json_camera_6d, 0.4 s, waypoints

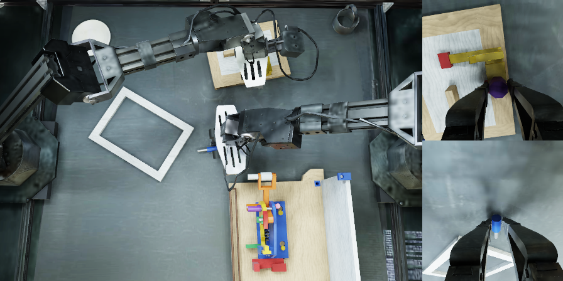R 9 19 856, -24 22 94, 13 97 -19, 11. L 102 -171 874, 23 18 96, 11 97 -21, 22. Camera 857, 0 -20 -98
{"right": {"position": [0.009, 0.019, 0.856], "rotation": [0.961, -0.074, 0.266, 0.128, 0.973, -0.192], "gripper": 0.011}, "left": {"position": [0.102, -0.171, 0.874], "rotation": [0.968, -0.149, -0.203, 0.106, 0.973, -0.206], "gripper": 0.022}}

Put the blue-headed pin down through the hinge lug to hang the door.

{"right": {"position": [0.024, 0.004, 0.776], "rotation": [0.954, -0.229, 0.193, 0.251, 0.963, -0.102], "gripper": 0.000}, "left": {"position": [0.102, -0.171, 0.871], "rotation": [0.967, -0.147, -0.207, 0.104, 0.973, -0.207], "gripper": 0.011}}
